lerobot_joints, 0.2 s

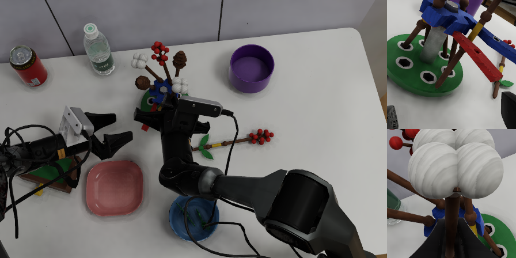R joints 55 121 -72 81 -50 -24, 420 5 150, 91 3 -40, -15 -91 -39, 7. L joints 5 128 -56 82 -66 -52, 397 130 72, 34 -88 -32, -76 -46 47, 85. Camera 17 -1 1018, 35 -4 -94, -12 -99 0
{"right_j1.pos": 55.4, "right_j2.pos": 120.6, "right_j3.pos": -71.5, "right_j4.pos": 80.7, "right_j5.pos": -49.6, "right_j6.pos": -24.3, "right_grip.pos": 7, "left_j1.pos": 4.6, "left_j2.pos": 128.0, "left_j3.pos": -55.9, "left_j4.pos": 81.9, "left_j5.pos": -65.9, "left_j6.pos": -52.0, "left_grip.pos": 80}

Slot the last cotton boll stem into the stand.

{"right_j1.pos": 55.1, "right_j2.pos": 121.3, "right_j3.pos": -72.5, "right_j4.pos": 80.8, "right_j5.pos": -51.1, "right_j6.pos": -25.7, "right_grip.pos": 0, "left_j1.pos": 4.6, "left_j2.pos": 128.0, "left_j3.pos": -55.9, "left_j4.pos": 81.9, "left_j5.pos": -65.9, "left_j6.pos": -52.0, "left_grip.pos": 80}
